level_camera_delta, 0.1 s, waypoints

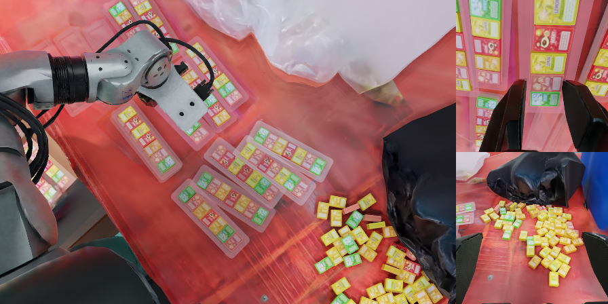R 73 762 -127, 72 32 61, 65 -2 -76, 82. L -106 888 266, 0 100 0, -72 0 -70, 29. Camera 933, 0 98 19, 100 0 0

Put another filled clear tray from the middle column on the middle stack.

R500500500 L475499482500499500471
